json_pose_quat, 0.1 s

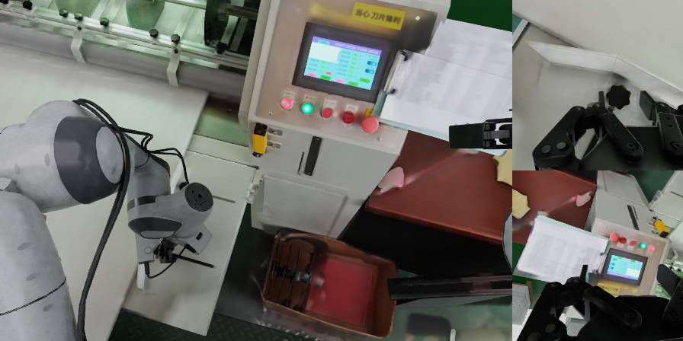R 349 -302 649, 47 -1 -88, -1 100 -1, 88. L 371 277 20, -9 45 -89, 99 16 -1, 50. Camera 110 16 1098, 41 -2 -91, -5 -100 0
{"right": {"position": [0.349, -0.302, 0.649], "rotation": [0.243, -0.006, 0.970, -0.004], "gripper": 0.088}, "left": {"position": [0.371, 0.277, 0.020], "rotation": [0.185, -0.629, -0.740, -0.148], "gripper": 0.050}}

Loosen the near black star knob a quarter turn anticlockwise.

{"left": {"position": [0.366, 0.275, 0.022], "rotation": [0.164, -0.702, -0.672, -0.167]}}
